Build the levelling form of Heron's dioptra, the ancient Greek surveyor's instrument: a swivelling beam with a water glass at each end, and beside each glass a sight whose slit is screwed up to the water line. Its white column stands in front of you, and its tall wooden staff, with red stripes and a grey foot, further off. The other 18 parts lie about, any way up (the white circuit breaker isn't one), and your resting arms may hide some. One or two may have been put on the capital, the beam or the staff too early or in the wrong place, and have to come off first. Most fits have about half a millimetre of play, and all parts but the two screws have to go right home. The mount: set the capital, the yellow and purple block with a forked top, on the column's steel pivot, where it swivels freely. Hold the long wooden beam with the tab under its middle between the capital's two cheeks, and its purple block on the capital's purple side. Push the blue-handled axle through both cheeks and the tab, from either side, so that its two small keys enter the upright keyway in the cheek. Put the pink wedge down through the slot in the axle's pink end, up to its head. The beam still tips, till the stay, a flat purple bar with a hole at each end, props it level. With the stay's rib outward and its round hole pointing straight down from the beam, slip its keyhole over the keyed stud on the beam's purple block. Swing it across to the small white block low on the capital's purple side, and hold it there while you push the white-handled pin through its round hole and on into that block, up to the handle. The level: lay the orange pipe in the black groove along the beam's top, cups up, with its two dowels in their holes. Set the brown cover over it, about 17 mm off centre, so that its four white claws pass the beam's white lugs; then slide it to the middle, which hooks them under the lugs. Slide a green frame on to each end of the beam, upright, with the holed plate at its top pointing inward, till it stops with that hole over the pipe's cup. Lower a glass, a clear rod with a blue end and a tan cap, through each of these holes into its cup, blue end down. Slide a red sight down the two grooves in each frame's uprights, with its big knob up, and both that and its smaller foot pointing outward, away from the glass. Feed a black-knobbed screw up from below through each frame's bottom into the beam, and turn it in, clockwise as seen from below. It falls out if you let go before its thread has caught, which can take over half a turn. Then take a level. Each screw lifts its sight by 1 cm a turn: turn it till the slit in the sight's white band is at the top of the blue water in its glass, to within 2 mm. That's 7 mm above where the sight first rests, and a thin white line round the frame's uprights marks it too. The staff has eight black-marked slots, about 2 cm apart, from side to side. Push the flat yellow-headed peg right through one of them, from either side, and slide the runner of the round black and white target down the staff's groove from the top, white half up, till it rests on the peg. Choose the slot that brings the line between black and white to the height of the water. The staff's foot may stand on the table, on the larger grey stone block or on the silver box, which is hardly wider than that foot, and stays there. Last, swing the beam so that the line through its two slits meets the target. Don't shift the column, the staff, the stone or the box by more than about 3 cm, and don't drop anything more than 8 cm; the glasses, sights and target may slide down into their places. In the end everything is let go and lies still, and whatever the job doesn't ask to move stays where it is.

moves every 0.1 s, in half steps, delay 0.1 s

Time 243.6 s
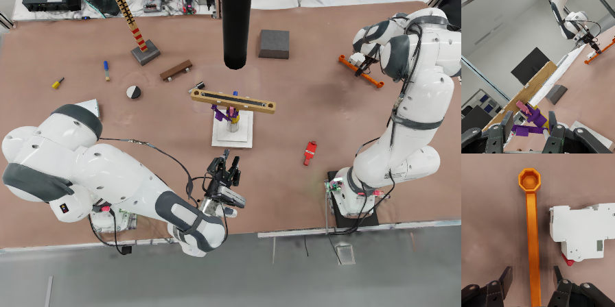C573 R664786448501600501567498574055e630644364 L501720320534503594566570474048e409628292

R498494500
R498494498
R498496496
R498496496
R498496496
R498496496
R498496496
R498496496
R498496496498498500460
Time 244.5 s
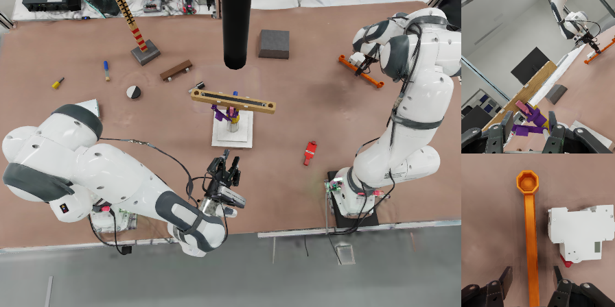C573 R664786449501600502567498574055e630644364 L501721320534503594566570474048e409628292

R498496496498500500460
R498496496498500500460
R498496496498500500461
R498496494498500500476
